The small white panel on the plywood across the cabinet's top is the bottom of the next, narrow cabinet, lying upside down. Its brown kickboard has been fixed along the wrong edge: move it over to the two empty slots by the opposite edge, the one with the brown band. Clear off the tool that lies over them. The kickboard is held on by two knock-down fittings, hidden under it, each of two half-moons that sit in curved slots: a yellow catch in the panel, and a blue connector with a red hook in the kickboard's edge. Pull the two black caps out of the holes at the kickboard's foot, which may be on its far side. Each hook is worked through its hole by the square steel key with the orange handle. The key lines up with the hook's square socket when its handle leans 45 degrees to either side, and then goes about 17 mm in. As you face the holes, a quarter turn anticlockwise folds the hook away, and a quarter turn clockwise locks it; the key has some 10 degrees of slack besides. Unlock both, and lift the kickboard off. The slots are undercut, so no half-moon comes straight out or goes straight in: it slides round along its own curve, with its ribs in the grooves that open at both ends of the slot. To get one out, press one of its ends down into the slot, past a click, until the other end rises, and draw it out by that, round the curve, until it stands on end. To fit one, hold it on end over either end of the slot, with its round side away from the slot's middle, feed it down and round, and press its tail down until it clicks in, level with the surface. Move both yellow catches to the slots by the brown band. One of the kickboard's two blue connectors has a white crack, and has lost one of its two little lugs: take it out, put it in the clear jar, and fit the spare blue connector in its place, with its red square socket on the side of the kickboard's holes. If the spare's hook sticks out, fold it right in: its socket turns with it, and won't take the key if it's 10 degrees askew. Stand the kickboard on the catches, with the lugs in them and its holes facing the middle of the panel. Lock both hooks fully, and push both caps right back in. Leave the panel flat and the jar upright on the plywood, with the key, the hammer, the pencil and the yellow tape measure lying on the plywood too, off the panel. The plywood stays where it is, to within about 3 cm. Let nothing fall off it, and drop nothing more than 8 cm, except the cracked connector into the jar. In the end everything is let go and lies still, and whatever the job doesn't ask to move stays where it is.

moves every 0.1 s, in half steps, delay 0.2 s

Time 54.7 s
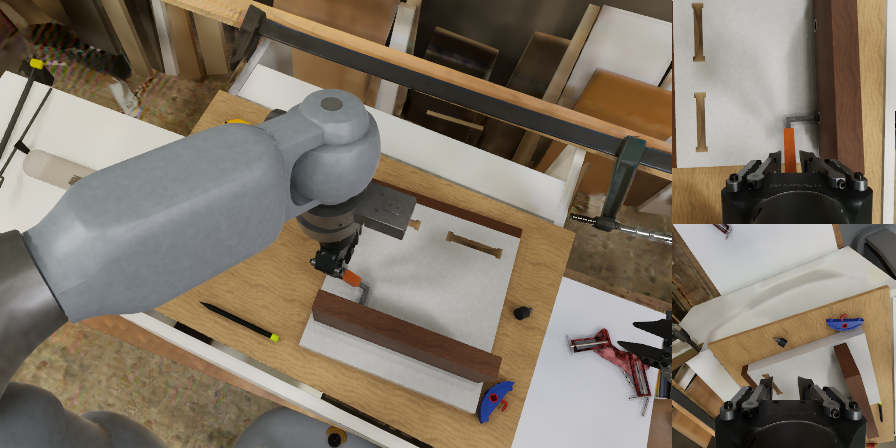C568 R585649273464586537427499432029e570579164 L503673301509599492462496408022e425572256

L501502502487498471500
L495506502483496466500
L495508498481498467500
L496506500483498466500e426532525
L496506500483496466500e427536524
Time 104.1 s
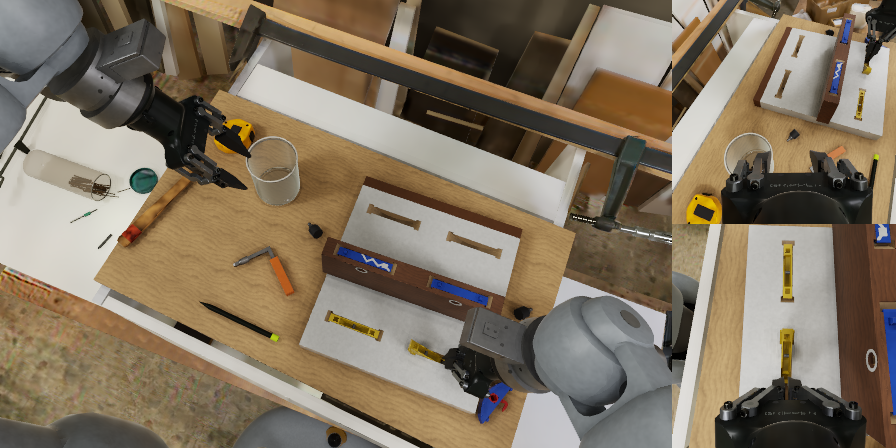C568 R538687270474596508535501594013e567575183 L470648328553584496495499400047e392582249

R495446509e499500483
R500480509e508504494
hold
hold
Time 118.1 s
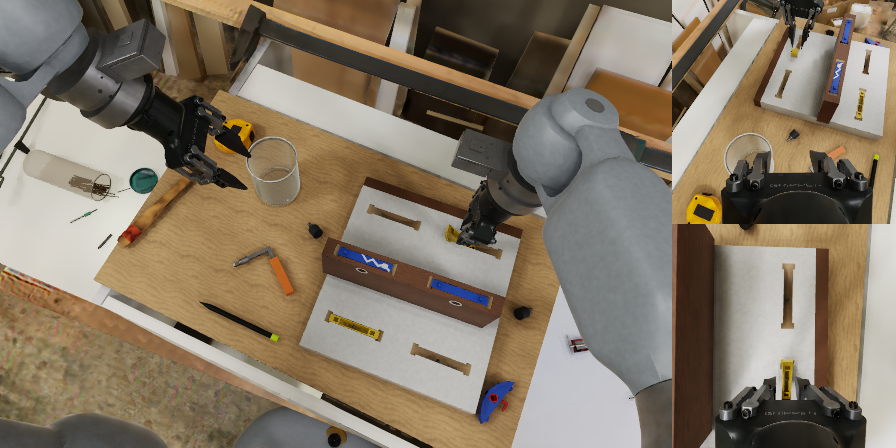C568 R547681317487599505535500593022e565585227 L470648328553584496495499400047e392582249

R474494511502500504487
R483512506500498500491
R492520501
R499524498e521514504
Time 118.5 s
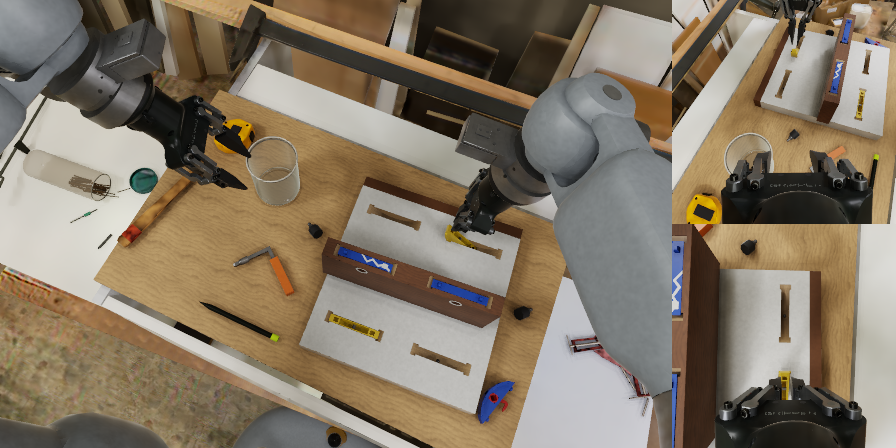C568 R543678319482598507536500593009e568586227 L470648328553584496495499400047e392582249

R502526495e526514504
R502528495
R501534493
R501536488
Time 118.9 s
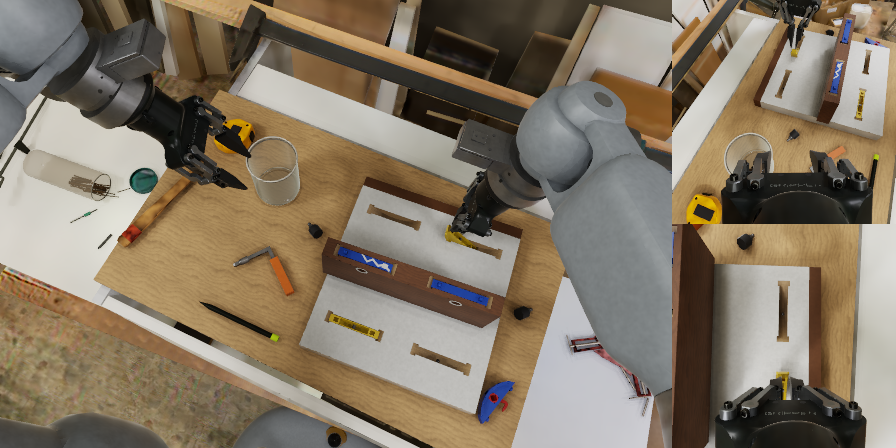C568 R545681320483598508536499593009e570588228 L470648328553584496495499400047e392582249

R503532488
R503528488
R502522490
R501516493
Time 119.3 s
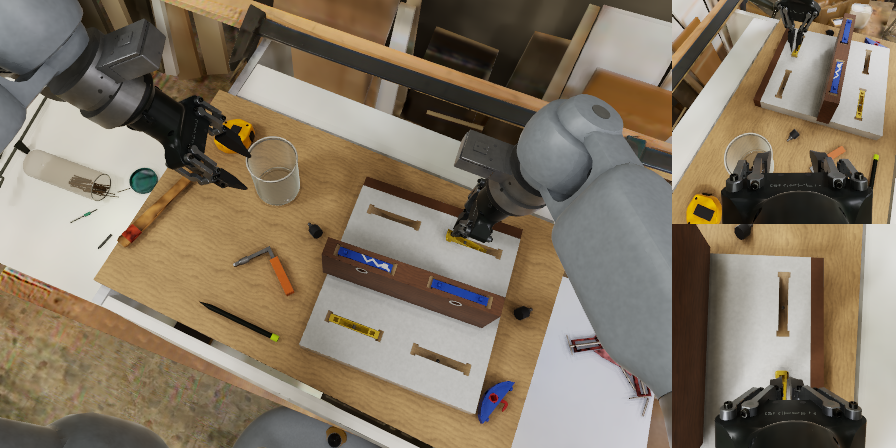C568 R546686319483598507535499594009e572589228 L470648328553584496495499400047e392582249

R501516493
R499514494e514510502
R499510494e512508501
R501476493
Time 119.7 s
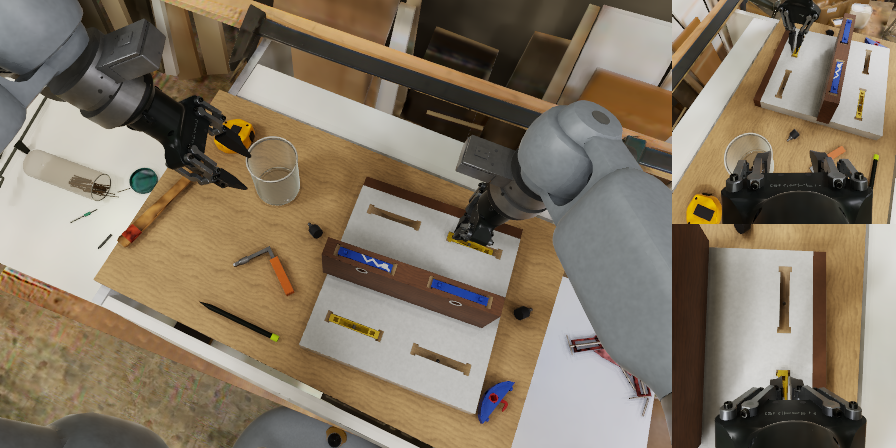C568 R547688319483598507535499594009e573589228 L470648328553584496495499400047e392582249

R507448492
R505456496
R504482505
hold
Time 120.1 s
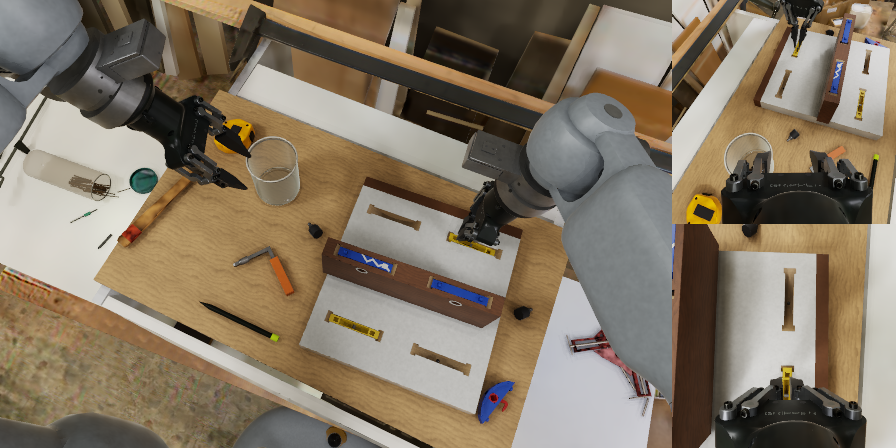C568 R547681318482598506535500594008e574589227 L470648328553584496495499400047e392582249

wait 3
R492512501
R485524505
R486530502
R489526500
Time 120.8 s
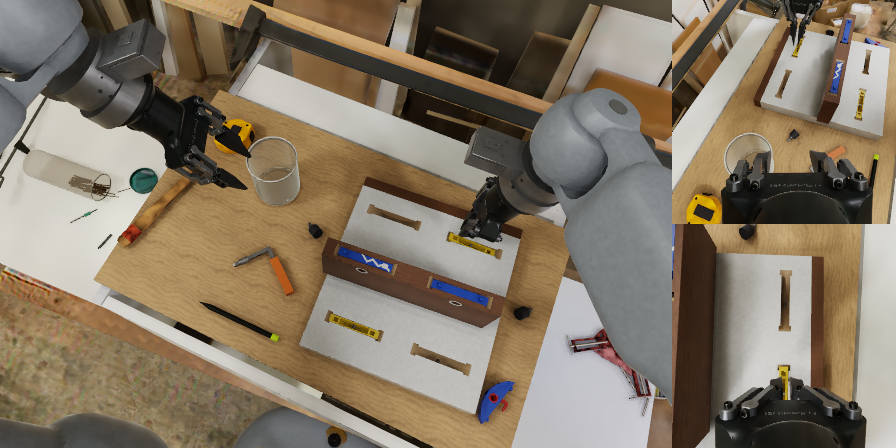C568 R547683318482598506535500594008e573589227 L470648328553584496495499400047e392582249

R495518498
R498514496
R501510497
R501510497
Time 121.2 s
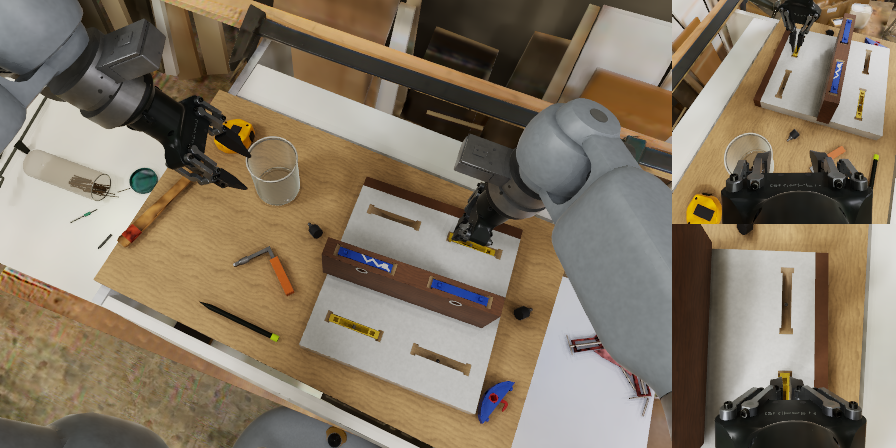C568 R546687318483598506535500594008e573590228 L470648328553584496495499400047e392582249

R499508498
R499506498
R505474498
R511444495
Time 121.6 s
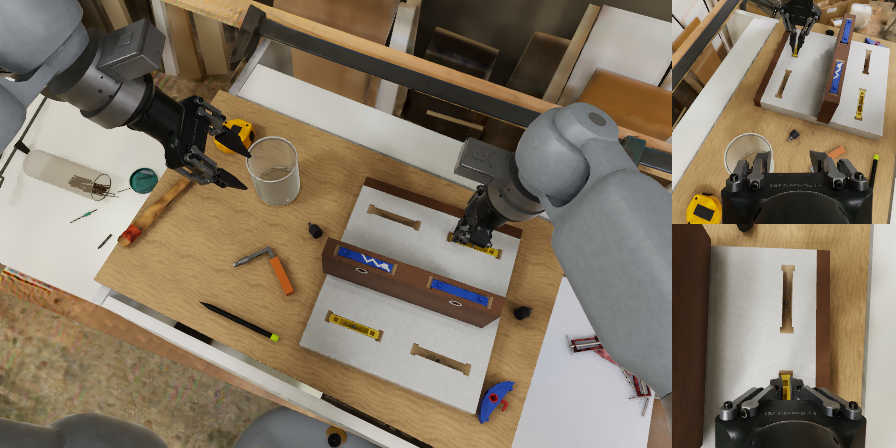C568 R546688318482598506535500594008e574590228 L470648328553584496495499400047e392582249

R509452500
R504478505
hold
hold
